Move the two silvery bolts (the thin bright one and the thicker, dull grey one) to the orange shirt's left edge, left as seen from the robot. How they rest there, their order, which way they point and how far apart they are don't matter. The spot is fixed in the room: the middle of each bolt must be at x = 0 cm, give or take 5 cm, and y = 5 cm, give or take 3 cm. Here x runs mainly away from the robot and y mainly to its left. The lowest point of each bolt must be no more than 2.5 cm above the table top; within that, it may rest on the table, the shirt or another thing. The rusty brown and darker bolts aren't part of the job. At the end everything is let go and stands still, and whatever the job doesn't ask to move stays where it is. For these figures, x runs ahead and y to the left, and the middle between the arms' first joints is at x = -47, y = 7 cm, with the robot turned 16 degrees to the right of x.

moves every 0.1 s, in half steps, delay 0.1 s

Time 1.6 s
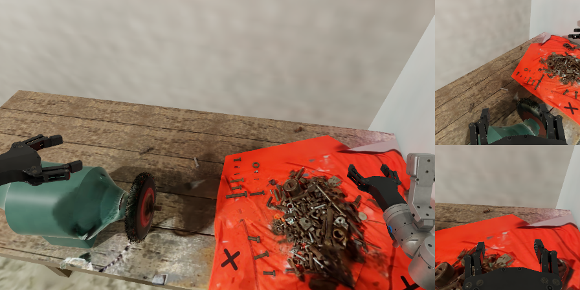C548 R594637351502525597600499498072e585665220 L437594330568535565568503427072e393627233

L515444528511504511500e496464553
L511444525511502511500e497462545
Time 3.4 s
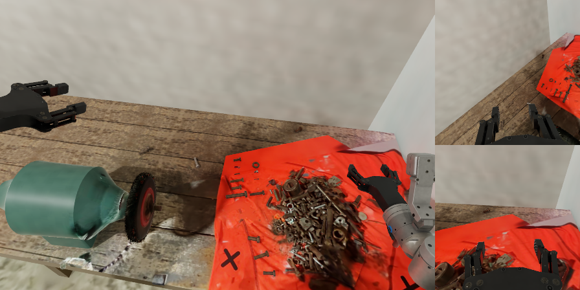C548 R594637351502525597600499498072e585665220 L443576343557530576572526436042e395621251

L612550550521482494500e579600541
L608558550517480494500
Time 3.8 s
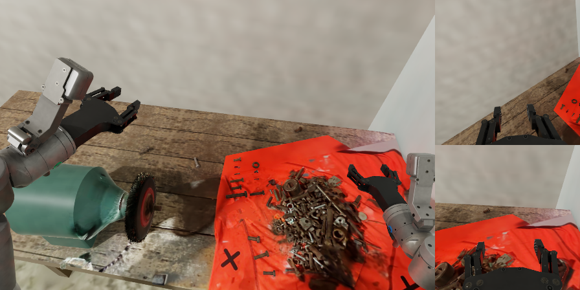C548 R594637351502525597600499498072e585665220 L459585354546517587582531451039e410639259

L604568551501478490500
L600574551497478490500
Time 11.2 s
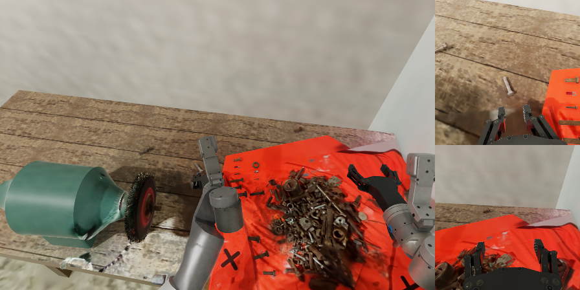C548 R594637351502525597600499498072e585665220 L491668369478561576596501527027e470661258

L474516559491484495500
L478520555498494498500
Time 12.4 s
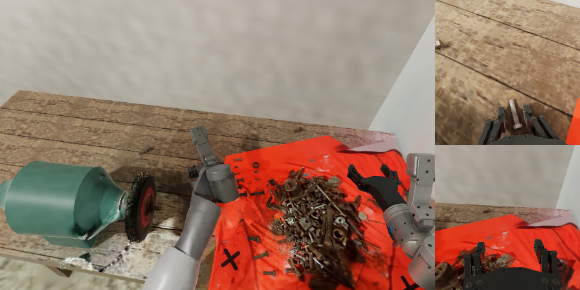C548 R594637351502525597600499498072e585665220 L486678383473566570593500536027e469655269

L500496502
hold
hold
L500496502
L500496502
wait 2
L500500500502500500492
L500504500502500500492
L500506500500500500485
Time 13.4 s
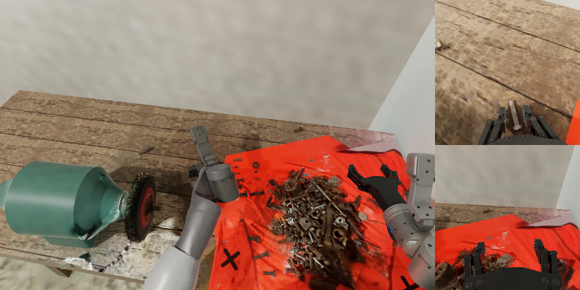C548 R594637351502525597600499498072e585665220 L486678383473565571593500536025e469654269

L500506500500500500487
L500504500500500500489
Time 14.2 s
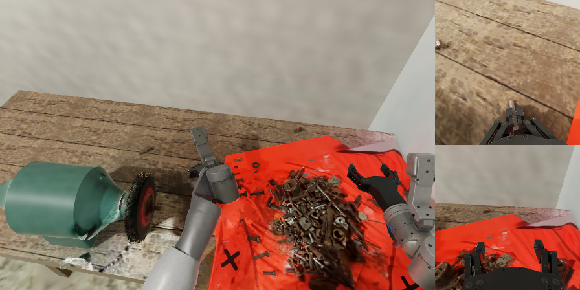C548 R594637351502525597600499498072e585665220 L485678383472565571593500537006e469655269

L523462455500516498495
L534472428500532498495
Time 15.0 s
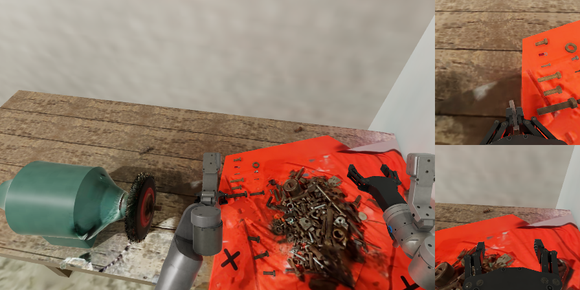C548 R594637351502525597600499498072e585665220 L499672353507566575600499492006e455666249

L526508429502524502495
L522512445502512502495
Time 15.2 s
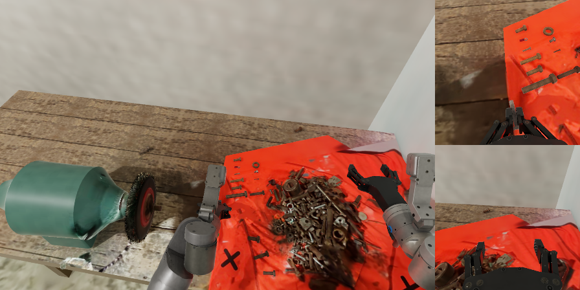C548 R594637351502525597600499498072e585665220 L502673345515565574598500480006e447667246

L516520464
L509522477e471496493
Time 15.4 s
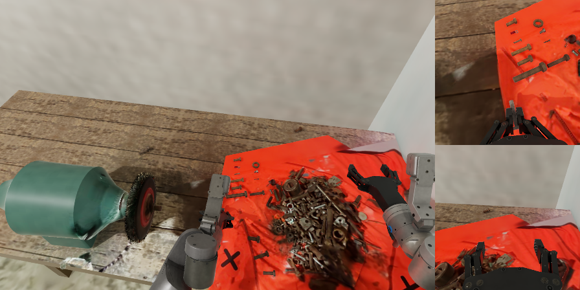C548 R594637351502525597600499498072e585665220 L504674341517565574597500477006e445667243

L505520487e470492503
L501516494
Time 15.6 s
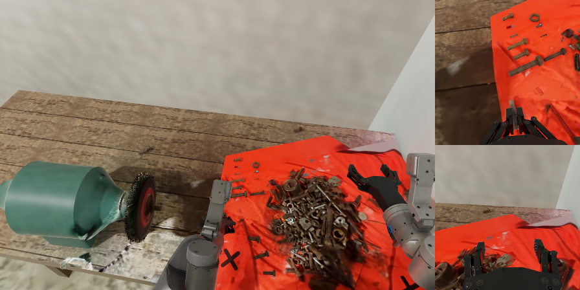C548 R594637351502525597600499498072e585665220 L505676339518565574597500477006e442666242

L500506500
L500502500
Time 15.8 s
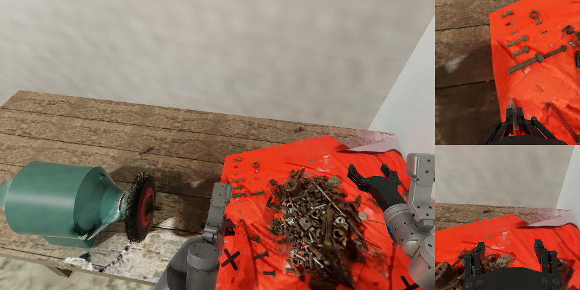C548 R594637351502525597600499498072e585665220 L505678338517565574597500477006e440666242

hold
hold
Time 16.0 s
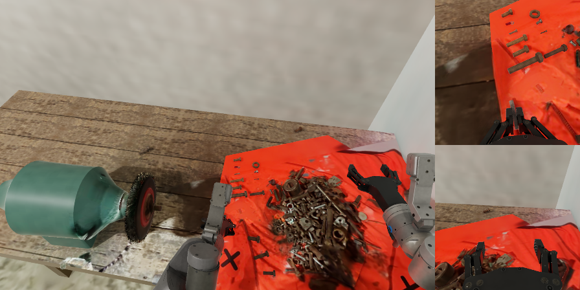C548 R594637351502525597600499498072e585665220 L505678338517565574597500477006e440666242

L500500500500500500540
L500500500500500500540
L500498500500500500533
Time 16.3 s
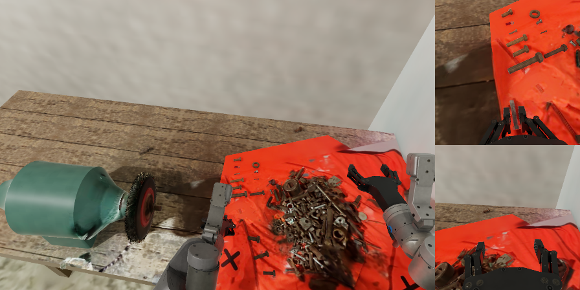C548 R594637351502525597600499498072e585665220 L505678339517565574597500477023e440666242

L502500498498500500513
L500480500498504500500e498494516
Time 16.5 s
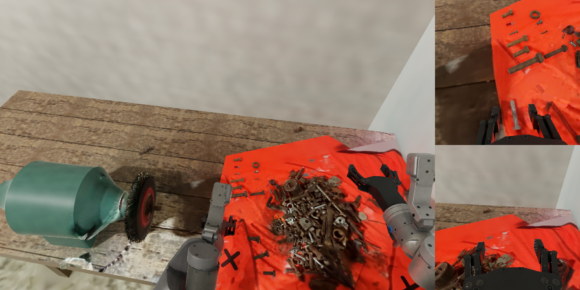C548 R594637351502525597600499498072e585665220 L505678339517565574597500477044e440666243

L500462502498506502500e501492526
L491444513500518514500
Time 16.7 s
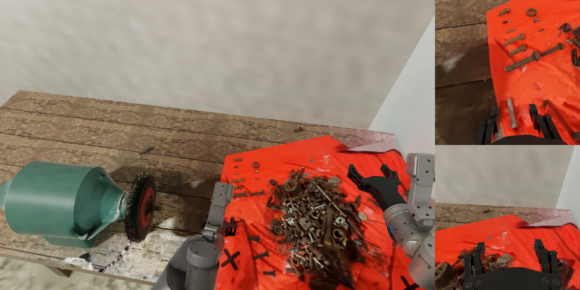C548 R594637351502525597600499498072e585665220 L505676338519567572597500475045e440665244

L496442515497534525500
L491438523497538527500e419410624
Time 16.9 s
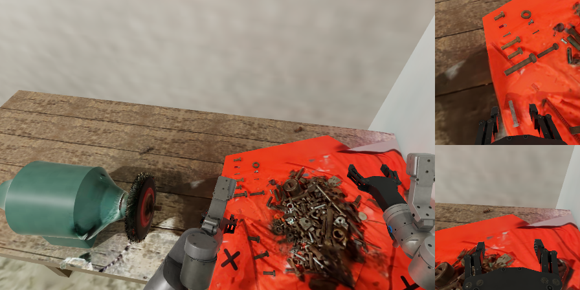C548 R594637351502525597600499498072e585665220 L506672338521570569594505465045e439663250

L482438532499538530500e394366635
L476440537500536534500
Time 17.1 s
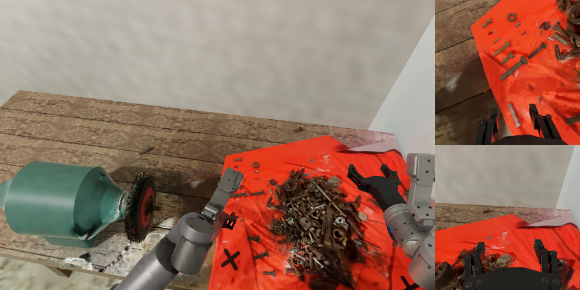C548 R594637351502525597600499498072e585665220 L506667339525573563587512452045e431654261

L480442536498538532500
L480446538497538530500e435290580
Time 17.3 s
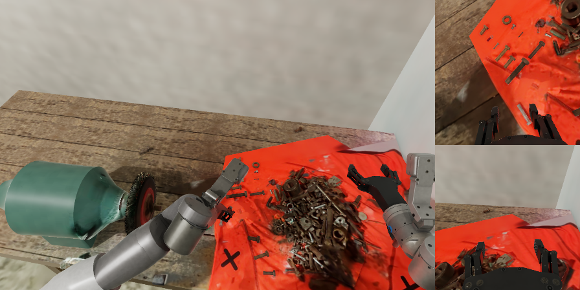C548 R594637351502525597600499498072e585665220 L505662341526577558577519439045e422638273

L473446543498536532500
L471448546498538534500
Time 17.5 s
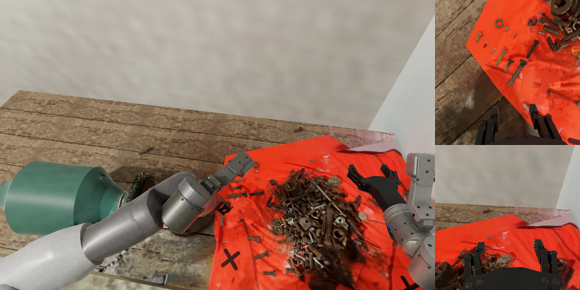C548 R594637351502525597600499498072e585665220 L504658344527581552565524428045e417618280

L469448548498538534500e508326519
L469454546496540535500e523346509
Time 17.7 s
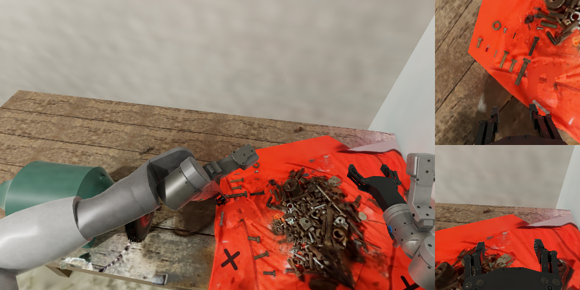C548 R594637351502525597600499498072e585665220 L502654347525584548553529420045e416602283

L469456548494544535500e541352503
L466458552492548537500e557356502
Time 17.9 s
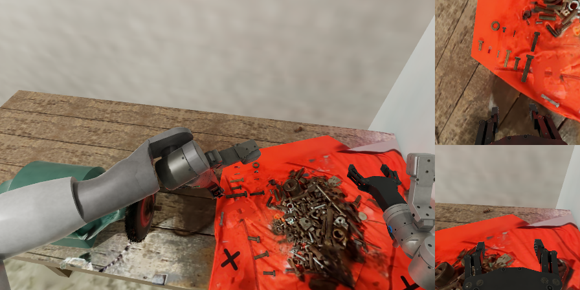C548 R594637351502525597600499498072e585665220 L501652350523587543540532414045e418590284

L458456557493550541500e570368500
L461466545496532533500e552412498
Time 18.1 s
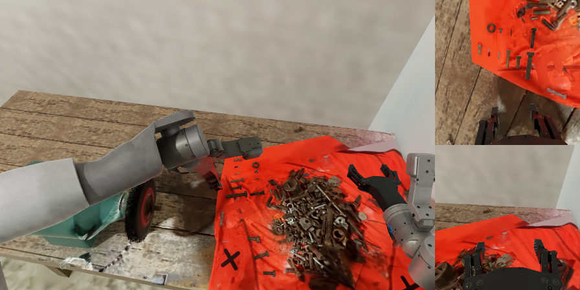C548 R594637351502525597600499498072e585665220 L500649354522590538524532409045e422580285

L471476527500512518500e528456497
L491492509
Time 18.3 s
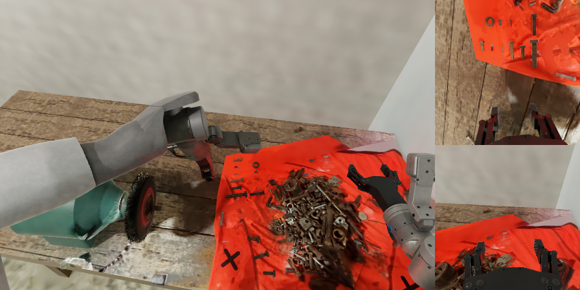C548 R594637351502525597600499498072e585665220 L497646358516592535512533406045e427572285

hold
hold
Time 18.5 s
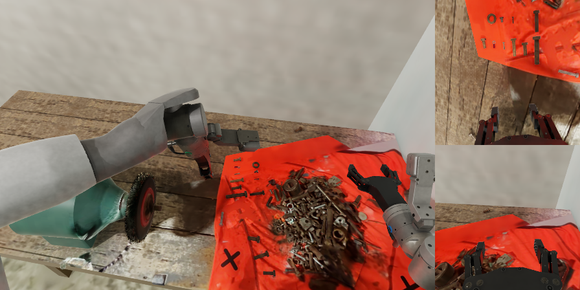C548 R594637351502525597600499498072e585665220 L496646358515593535512533406045e427571284

L497504506500498498500e502500502
L484514522495488494500e502508504
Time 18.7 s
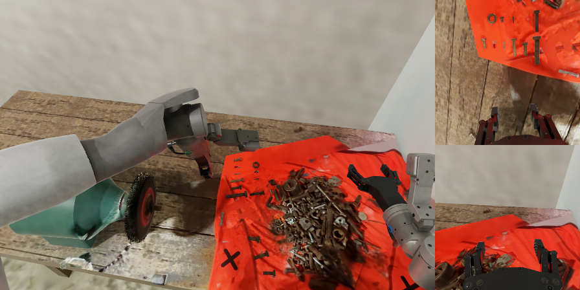C548 R594637351502525597600499498072e585665220 L496646358516592535512533406045e427571284

L463528546493472489500e503516510
L443544567490460483500e504526514
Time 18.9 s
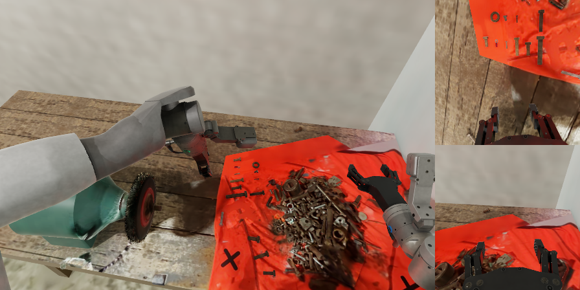C548 R594637351502525597600499498072e585665220 L494647361516593534519531407045e428572285

L419556582492452481500e504534514
L398562592494444481500e504538516
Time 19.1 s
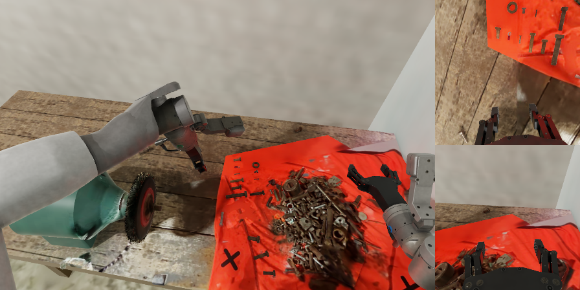C548 R594637351502525597600499498072e585665220 L489651368518593533534526410045e428575286

L376564595496438482500e504542516
L360560594500436484500e506542513
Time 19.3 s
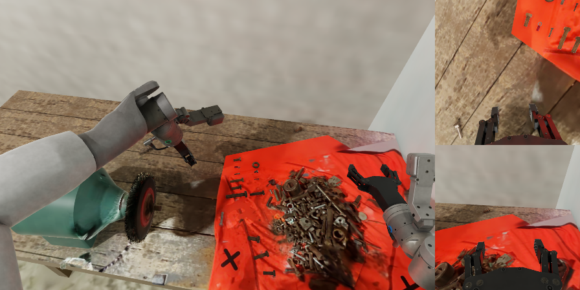C548 R594637351502525597600499498072e585665220 L478657378518592535554521418045e428578288

L353554585503438488500e503542512
L353544571505442491500e503540510
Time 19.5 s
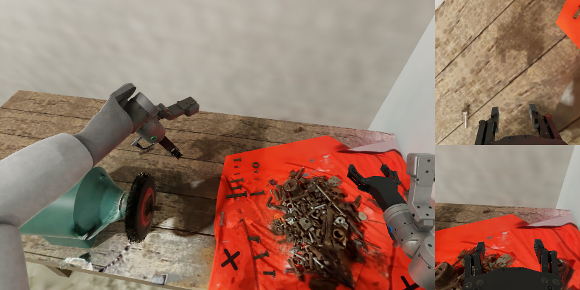C548 R594637351502525597600499498072e585665220 L465663387516591539572517433045e429582289

L369534553507452493500e501532508
L396522538508464497500e500524504
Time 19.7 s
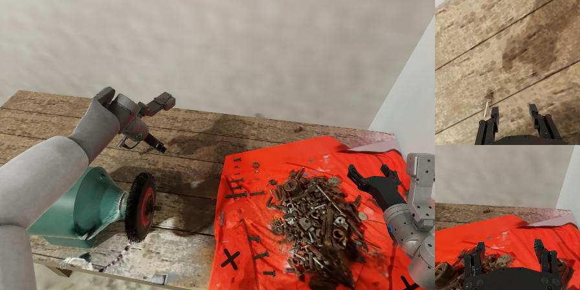C548 R594637351502525597600499498072e585665220 L451666394511589544584515448045e429586290

L432514522504478500500e500516504
L473508507500492500500e502508502
